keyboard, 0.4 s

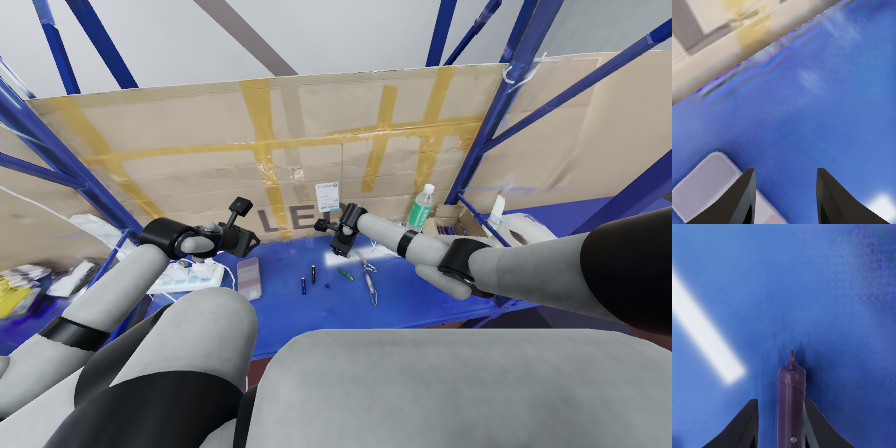R 4 626 469, -25 96 11, 41 0 91, 19. L -245 477 395, 28 77 58, 91 -1 -42, 27. Base. Camera 652, 0 72 70, 100 1 0

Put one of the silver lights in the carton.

R> d24 r38 s3 i4 e9 j2 z6 L> x1
